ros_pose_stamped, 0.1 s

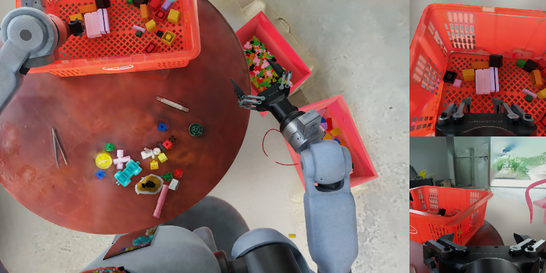R 417 -338 750, 93 25 -28, 25 -97 -2, 103. L 667 59 714, 49 -8 -87, -13 -99 2, 39. Camera 141 -142 1561, 17 -5 -98, -28 -96 0
right_pose: {position: {x: 0.4174, y: -0.3384, z: 0.7504}, orientation: {x: -0.793, y: -0.094, z: -0.596, w: 0.085}}
right_gripper: {position: 0.1034}
left_pose: {position: {x: 0.6667, y: 0.0594, z: 0.7139}, orientation: {x: 0.965, y: -0.061, z: 0.255, w: 0.026}}
left_gripper: {position: 0.0385}

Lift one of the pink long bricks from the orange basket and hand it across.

left_pose: {position: {x: 0.6841, y: 0.0486, z: 0.6659}, orientation: {x: 0.972, y: -0.056, z: 0.229, w: 0.011}}
left_gripper: {position: 0.0363}
